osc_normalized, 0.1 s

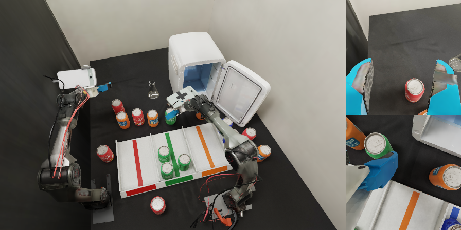R 438 -37 136, 46 30 -84, 54 -84 -1, 88. L 508 354 301, 82 8 -57, 9 -100 -1, 74. Camera -131 -11 971, 56 -2 -83, -1 -100 2

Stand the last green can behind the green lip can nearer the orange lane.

[0.037, 0.021, -0.059, 0.000, 0.000, 0.000, -0.97, 0.000, 0.000, 0.000, 0.000, 0.000, 0.000, -0.63]
